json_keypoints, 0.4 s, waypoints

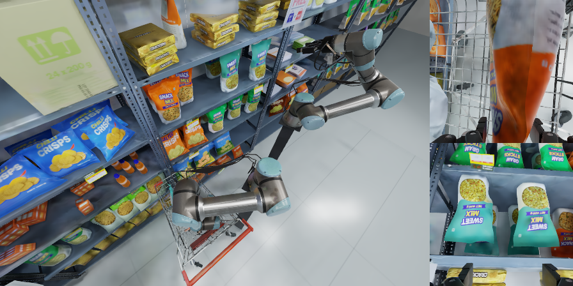R 131 -283 393, 87 -25 -42, 28 96 -1, 79. L 291 643 -620, 20 -7 -98, -94 28 -21, 52. Camera 5 788 844, 32 -50 -81, -84 -54 0
{"right": {"points": [26.3, -252.7, 444.3, 116.8, -331.0, 393.7, 144.4, -235.5, 393.0]}, "left": {"points": [266.5, 650.9, -502.9, 256.6, 652.9, -627.8, 324.5, 632.9, -612.6]}}

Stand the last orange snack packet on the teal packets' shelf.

{"right": {"points": [26.3, -252.7, 444.1, 116.7, -331.3, 393.5, 144.5, -235.3, 392.9]}, "left": {"points": [274.9, 652.8, -494.9, 288.3, 646.5, -614.4, 307.5, 641.1, -610.3]}}
